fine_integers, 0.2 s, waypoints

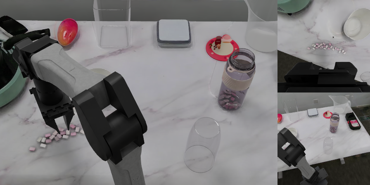R 279 120 118, 9 0 -100, 14 -99 1, 21. Camera -285 103 941, 59 -19 -79, -31 -95 0
27895,12021,11809,31257,2141,1340,2117

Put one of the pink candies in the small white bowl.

30362,13663,12911,29845,9369,1882,2132
